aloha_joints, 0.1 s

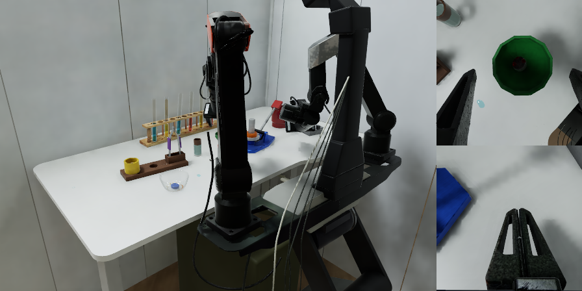R joints 49 119 -26 -22 -61 70, 279 -224 61, 71 -46 -53, -53 -85 1, 0. L joints -31 94 -46 4 -8 15, 282 131 154, 39 -42 -82, -74 -67 -1, 77. Camera -496 756 501, 73 -57 -39, -61 -79 0
[-0.537, 1.640, -0.810, 0.072, -0.137, 0.269, 0.81, 0.849, 2.084, -0.456, -0.389, -1.061, 1.227, 0.00]

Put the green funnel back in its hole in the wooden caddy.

[-0.537, 1.640, -0.810, 0.072, -0.137, 0.269, 0.82, 0.781, 2.100, -0.447, -0.318, -1.080, 1.341, 0.00]
